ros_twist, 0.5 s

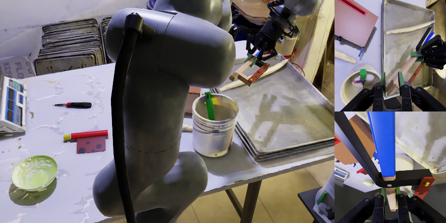R 517 -217 259, -12 59 -80, -77 -56 -30, 20. L 484 -79 353, 31 -36 -88, 2 -92 39, 28. Camera -482 407 966, 74 -22 -64, -29 -96 -1

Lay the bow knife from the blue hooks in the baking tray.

right_twist: {linear: {x: -0.049, y: -0.134, z: -0.176}, angular: {x: -0.27, y: 0.36, z: -1.44}}
right_gripper: {position: 0.000}
left_twist: {linear: {x: -0.001, y: 0.001, z: 0.000}, angular: {x: 0.00, y: 0.00, z: 0.00}}
left_gripper: {position: 0.028}
